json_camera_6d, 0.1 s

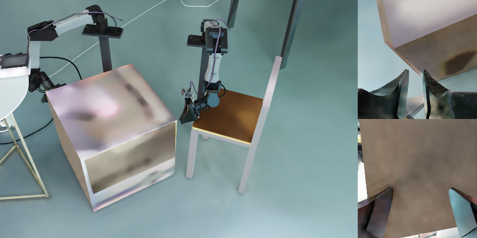R -639 -104 2077, 59 81 -3, 67 -47 58, 86. L 16 3 1882, -90 44 3, -23 -52 82, 21. Camera 1802, 4 -68 -73
{"right": {"position": [-0.639, -0.104, 2.077], "rotation": [-0.456, 0.363, 0.813, 0.667, -0.465, 0.582], "gripper": 0.086}, "left": {"position": [0.016, 0.003, 1.882], "rotation": [-0.372, -0.730, -0.573, -0.232, -0.525, 0.819], "gripper": 0.021}}

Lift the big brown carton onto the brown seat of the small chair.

{"right": {"position": [-0.646, -0.096, 2.075], "rotation": [-0.292, 0.374, 0.880, 0.755, -0.475, 0.453], "gripper": 0.087}, "left": {"position": [0.022, 0.009, 1.872], "rotation": [-0.304, -0.678, -0.670, -0.294, -0.602, 0.743], "gripper": 0.021}}
